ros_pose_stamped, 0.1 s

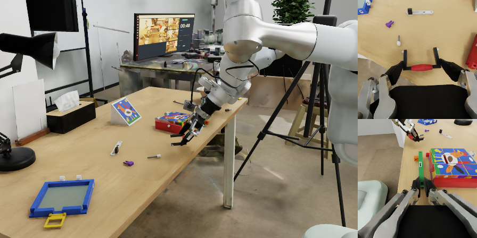R 557 -73 37, 7 82 -57, 100 -9 -1, 14. L 549 180 35, 56 29 -77, 47 -88 1, 86. Camera 121 1120 484, 40 -86 -33, -91 -42 0
right_pose: {position: {x: 0.5570, y: -0.0725, z: 0.0374}, orientation: {x: -0.654, y: -0.598, z: -0.340, w: 0.315}}
right_gripper: {position: 0.0138}
left_pose: {position: {x: 0.5488, y: 0.1797, z: 0.0348}, orientation: {x: -0.913, y: -0.230, z: -0.326, w: 0.079}}
left_gripper: {position: 0.0865}

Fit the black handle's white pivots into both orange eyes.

right_pose: {position: {x: 0.5598, y: -0.0682, z: 0.0374}, orientation: {x: -0.667, y: -0.584, z: -0.347, w: 0.307}}
right_gripper: {position: 0.0000}
left_pose: {position: {x: 0.5487, y: 0.1795, z: 0.0347}, orientation: {x: -0.914, y: -0.230, z: -0.326, w: 0.079}}
left_gripper: {position: 0.0768}
